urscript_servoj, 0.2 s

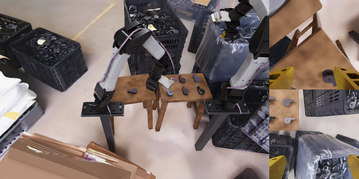R joints -6 87 91 -74 -16 -103, 330 -303 780, 36 23 -90, 91 12 40, 88. L joints -57 121 67 -38 -4 64, 195 36 482, 4 8 -100, -86 52 0, 56. Camera -521 161 1332, 63 -1 -78, -2 -100 0
servoj([-0.1058, 1.5230, 1.5904, -1.2853, -0.2739, -1.7988]) # right
rq_move(17) # right
servoj([-0.9887, 2.1084, 1.1607, -0.6645, -0.0766, 1.1207]) # left
rq_move(103) # left

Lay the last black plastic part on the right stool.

rq_move(15) # right
servoj([-0.8901, 2.0068, 1.0273, -0.5877, -0.0448, 0.9666]) # left
rq_move(105) # left
